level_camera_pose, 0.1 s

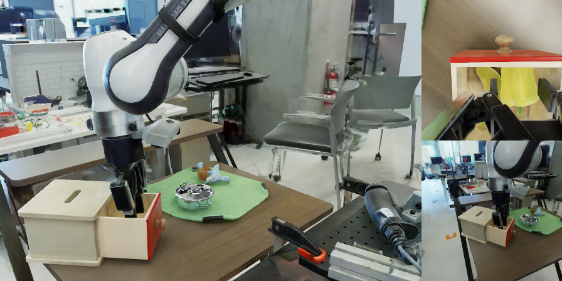R -149 365 662, 11 99 -5, -7 -4 -100, 51. Camera 448, 0 30 95, 100 0 0
R463591415511599495493496400051

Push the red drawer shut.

R462585418509600499494500400051
